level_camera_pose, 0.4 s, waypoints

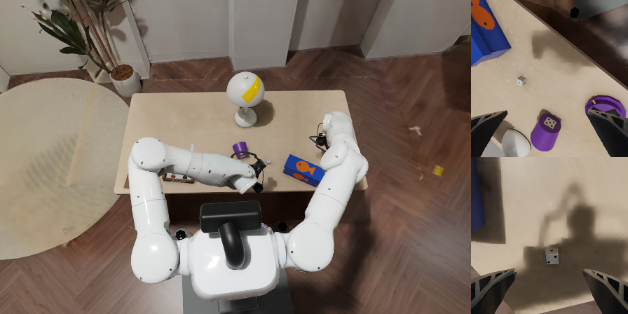R 458 1186 630, 24 97 -8, 36 -1 93, 76. L 67 1106 519, 19 87 46, -75 43 -50, 83. Camera 1251, 0 88 47, 100 0 0
R615796407524597492536499593076 L517777380519587546425543450083

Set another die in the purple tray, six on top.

R618803408524597492535499594075 L517777380519587546425543450084
